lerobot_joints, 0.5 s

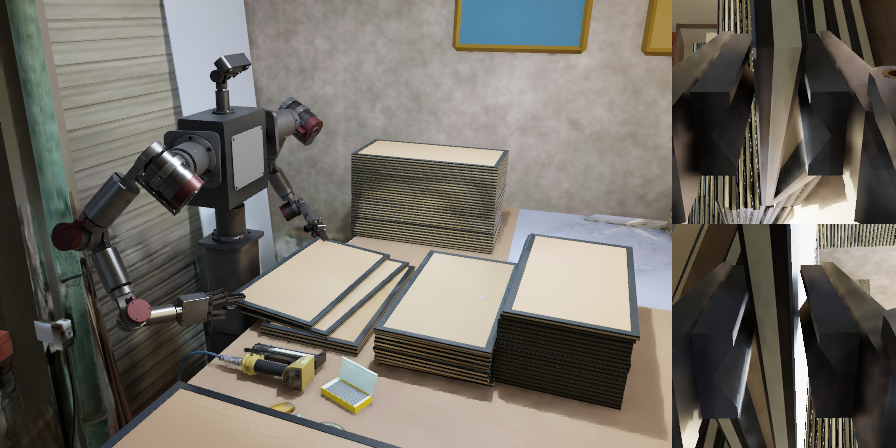R joints 48 -89 -70 -75 -58 -78 -48, 86 -212 69, 52 84 -15, 13 9 99, 16. L joints 119 94 -114 -53 61 -81 59, 157 343 69, 60 -79 -13, -11 8 -99, 15. Camera 935 -1678 932, -32 88 -34, 94 34 0
{"right_j1.pos": 47.8, "right_j2.pos": -88.8, "right_j3.pos": -70.3, "right_j4.pos": -75.0, "right_j5.pos": -57.8, "right_j6.pos": -77.8, "right_j7.pos": -47.9, "right_grip.pos": 19, "left_j1.pos": 119.5, "left_j2.pos": 93.5, "left_j3.pos": -113.8, "left_j4.pos": -53.1, "left_j5.pos": 60.7, "left_j6.pos": -81.2, "left_j7.pos": 59.3, "left_grip.pos": 19}

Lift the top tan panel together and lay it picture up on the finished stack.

{"right_j1.pos": 48.1, "right_j2.pos": -85.1, "right_j3.pos": -70.5, "right_j4.pos": -78.9, "right_j5.pos": -58.0, "right_j6.pos": -78.0, "right_j7.pos": -41.1, "right_grip.pos": 0, "left_j1.pos": 121.7, "left_j2.pos": 93.2, "left_j3.pos": -112.4, "left_j4.pos": -57.7, "left_j5.pos": 61.6, "left_j6.pos": -80.2, "left_j7.pos": 55.8, "left_grip.pos": 0}
